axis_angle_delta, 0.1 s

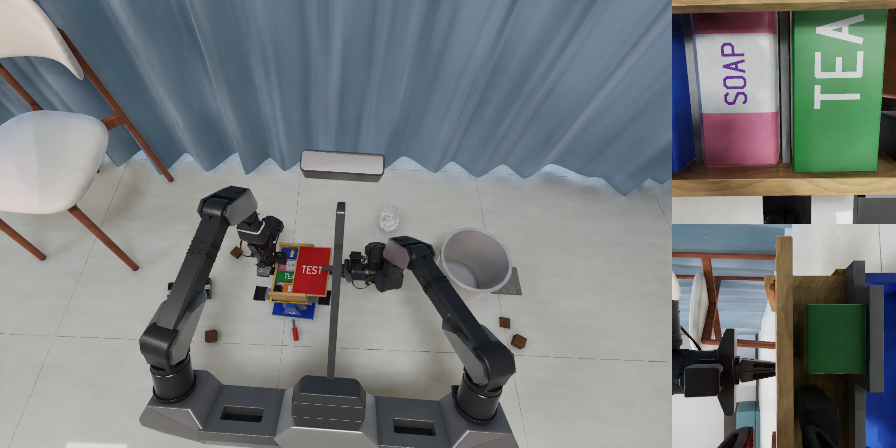R 318 25 176, 5 99 -15, 0 -15 -99, 26. L 326 222 143, -1 0 -100, -100 6 1, 0. Camera -122 -13 1284, 49 1 -87, 6 -100 2

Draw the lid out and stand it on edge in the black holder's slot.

right position: -0.2 0.2 -0.1; rotation: -0.36 0.89 0.30 0.3
